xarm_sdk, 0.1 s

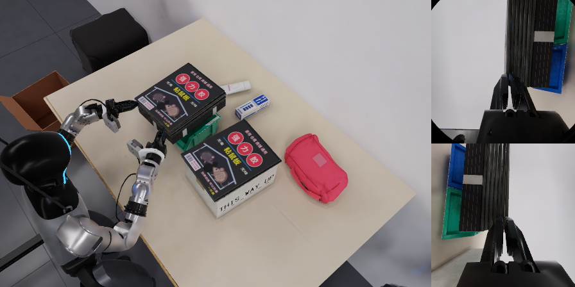R 359 89 156, 73 68 -3, 1 2 100, 3. L 337 239 160, 95 -31 0, 0 -1 -100, 5. Camera 90 -581 1151, 32 45 -84, 82 -58 0
right.set_servo_cartesian([359.4, 89.2, 156.5, 91.5, 0.5, 133.2])
right.set_gripper_position(33)
left.set_servo_cartesian([336.8, 238.6, 160.3, -90.1, -0.4, -108.0])
left.set_gripper_position(48)

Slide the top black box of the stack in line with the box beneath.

right.set_servo_cartesian([361.5, 95.3, 162.2, 90.3, 0.1, 134.2])
right.set_gripper_position(31)
left.set_servo_cartesian([341.5, 245.0, 161.4, -90.6, -0.3, -106.0])
left.set_gripper_position(41)
